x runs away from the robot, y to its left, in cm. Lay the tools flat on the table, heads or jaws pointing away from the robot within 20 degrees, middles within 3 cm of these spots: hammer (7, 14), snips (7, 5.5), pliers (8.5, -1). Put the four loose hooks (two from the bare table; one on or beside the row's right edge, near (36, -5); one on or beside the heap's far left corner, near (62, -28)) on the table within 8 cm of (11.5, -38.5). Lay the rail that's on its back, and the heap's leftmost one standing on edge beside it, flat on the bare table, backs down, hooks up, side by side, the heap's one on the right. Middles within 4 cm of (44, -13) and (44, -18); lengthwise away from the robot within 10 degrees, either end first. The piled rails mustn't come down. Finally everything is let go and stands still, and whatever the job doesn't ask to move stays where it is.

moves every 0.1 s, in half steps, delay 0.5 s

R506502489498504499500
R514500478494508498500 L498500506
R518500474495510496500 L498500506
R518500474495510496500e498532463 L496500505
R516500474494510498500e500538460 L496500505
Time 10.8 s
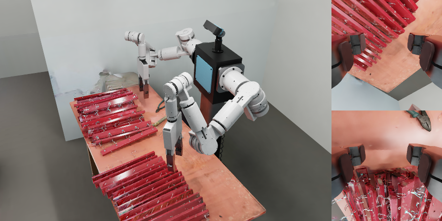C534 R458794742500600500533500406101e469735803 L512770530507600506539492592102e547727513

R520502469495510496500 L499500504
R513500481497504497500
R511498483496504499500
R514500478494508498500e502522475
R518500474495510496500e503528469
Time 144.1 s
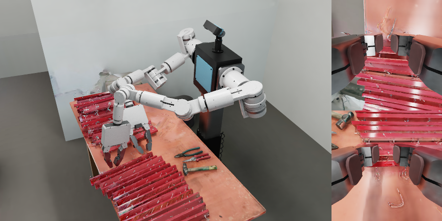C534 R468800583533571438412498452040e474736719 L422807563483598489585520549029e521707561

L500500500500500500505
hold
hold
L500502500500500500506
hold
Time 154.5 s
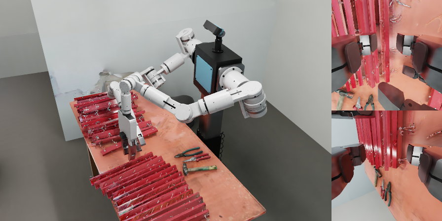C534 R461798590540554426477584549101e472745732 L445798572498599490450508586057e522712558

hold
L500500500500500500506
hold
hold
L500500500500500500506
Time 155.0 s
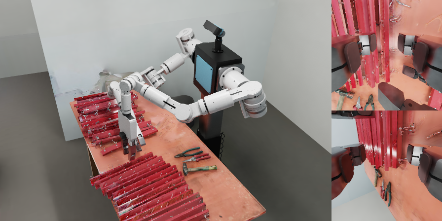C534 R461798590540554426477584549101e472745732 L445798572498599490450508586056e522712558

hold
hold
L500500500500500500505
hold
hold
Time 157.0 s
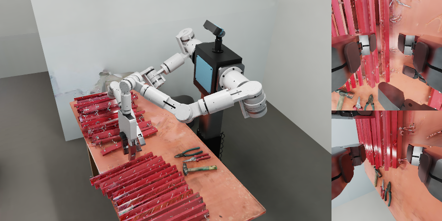C534 R461798590540554426477584549101e472745732 L445798572498599490450508586056e522712558

hold
hold
L500500500500500500506
hold
hold
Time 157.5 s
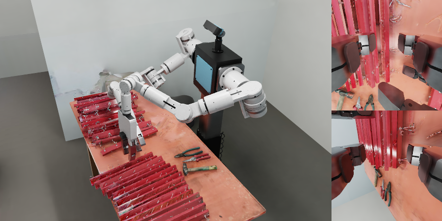C534 R461798590540554426477584549101e472745732 L445798572498599490450508586060e522712558

L500500500500500500507
hold
hold
L500500500500500500506
hold
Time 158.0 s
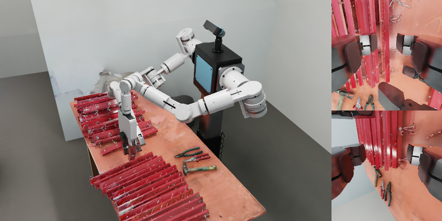C534 R461798590540554426477584549101e472745732 L445798572498599490450508586057e522712558

hold
L500500500500500500507
hold
hold
hold
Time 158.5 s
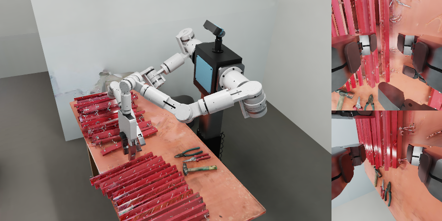C534 R461798590540554426477584549101e472745732 L445798572498599490450508586055e522712558

hold
hold
hold
hold
hold
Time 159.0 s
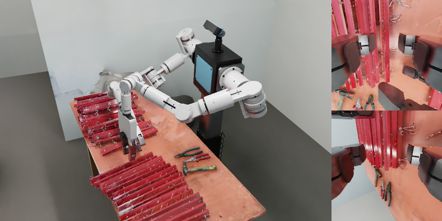C534 R461798590540554426477584549101e472745732 L445798572498599490450508586059e522712558

hold
hold
L500500500500500500505
hold
hold
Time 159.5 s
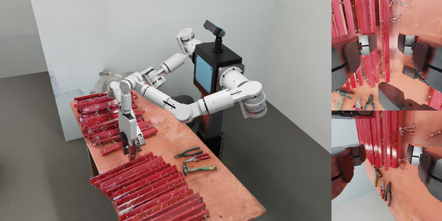C534 R461798590540554426477584549101e472745732 L445798572498599490450508586060e522712558

L500500500500500500505
hold
hold
L500500500500500500506
hold
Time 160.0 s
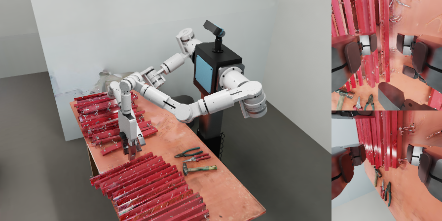C534 R461798590540554426477584549101e472745732 L445798572498599490450508586058e522712558

hold
L500500500500500500507
hold
hold
L500500500500500500506
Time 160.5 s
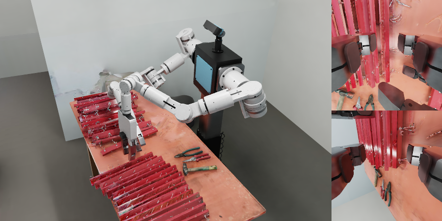C534 R461798590540554426477584549101e472745732 L445798572498599490450508586056e522712558

hold
hold
L500500500500500500506
hold
hold
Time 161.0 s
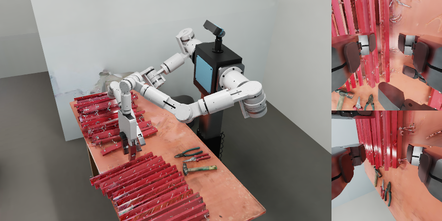C534 R461798590540554426477584549101e472745732 L445798572498599490450508586059e522712558

L500500500500500500505
hold
hold
L500500500500500500505
hold
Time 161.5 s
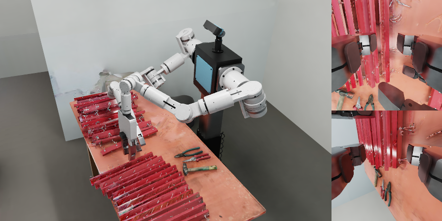C534 R461798590540554426477584549101e472745732 L445798572498599490450508586058e522712558

hold
hold
hold
L500500500500500500505
hold
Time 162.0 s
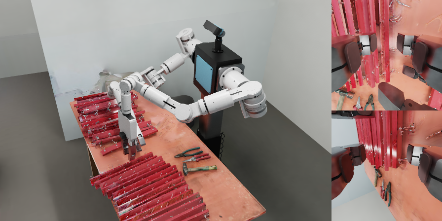C534 R461798590540554426477584549101e472745732 L445798572498599490450508586057e522712558

hold
L500500500500500500505
hold
hold
L500500500500500500506
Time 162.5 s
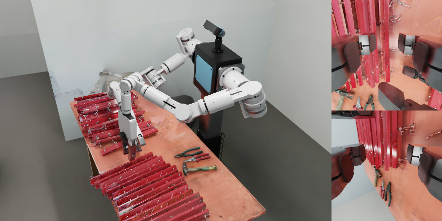C534 R461798590540554426477584549101e472745732 L445798572498599490450508586057e522712558

hold
hold
L500500500500500500507
hold
hold
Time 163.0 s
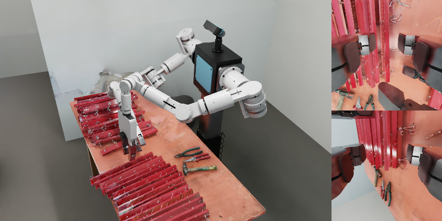C534 R461798590540554426477584549101e472745732 L445798572498599490450508586060e522712558

L500500500500500500506
hold
hold
L500500500500500500506
hold
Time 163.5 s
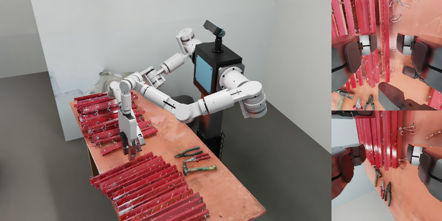C534 R461798590540554426477584549101e472745732 L445798572498599490450508586058e522712558

hold
L500500500500500500506
hold
hold
hold
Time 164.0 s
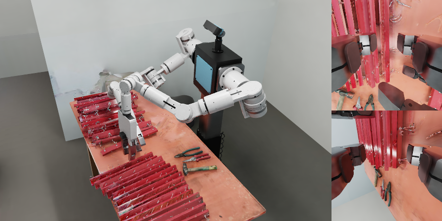C534 R461798590540554426477584549101e472745732 L445798572498599490450508586056e522712558

hold
hold
hold
hold
hold
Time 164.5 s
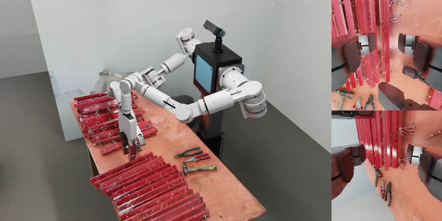C534 R461798590540554426477584549101e472745732 L445798572498599490450508586058e522712558

hold
hold
L500500500500500500505
hold
hold
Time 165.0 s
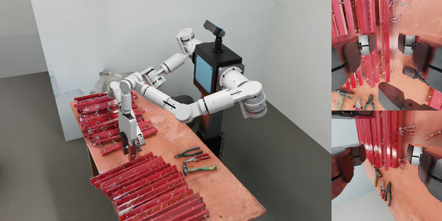C534 R461798590540554426477584549101e472745732 L445798572498599490450508586060e522712558

L500500500500500500506
hold
hold
L500500500500500500505
hold
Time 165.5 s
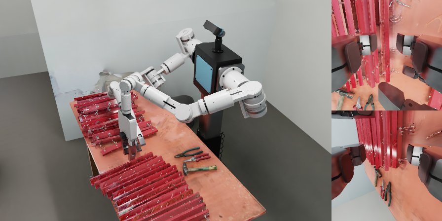C534 R461798590540554426477584549101e472745732 L445798572498599490450508586057e522712558

hold
L500500500500500500506
hold
hold
L500500500500500500506
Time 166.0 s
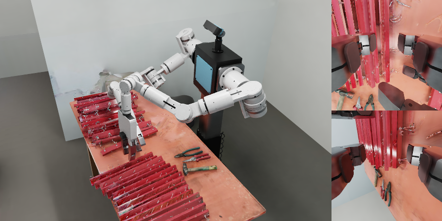C534 R461798590540554426477584549101e472745732 L445798572498599490450508586056e522712558

hold
hold
L500500500500500500507
hold
hold
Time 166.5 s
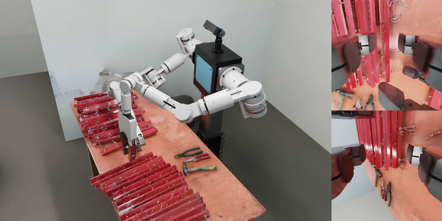C534 R461798590540554426477584549101e472745732 L445798572498599490450508586059e522712558

L500500500500500500506
hold
hold
L500500500500500500505
hold
